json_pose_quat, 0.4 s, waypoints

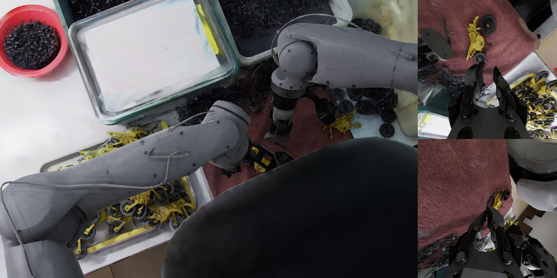R 255 -178 43, -59 29 -75, -66 37 66, 2. L 235 -67 84, -19 -16 -97, -64 77 0, 17. Camera 194 29 944, 14 -6 -99, -37 -93 0
{"right": {"position": [0.255, -0.178, 0.043], "rotation": [0.193, 0.479, -0.805, -0.293], "gripper": 0.002}, "left": {"position": [0.235, -0.067, 0.084], "rotation": [0.119, 0.335, -0.934, 0.044], "gripper": 0.017}}

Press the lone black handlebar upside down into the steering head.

{"right": {"position": [0.253, -0.177, 0.033], "rotation": [0.196, 0.487, -0.800, -0.289], "gripper": 0.000}, "left": {"position": [0.234, -0.067, 0.084], "rotation": [0.120, 0.336, -0.933, 0.042], "gripper": 0.018}}
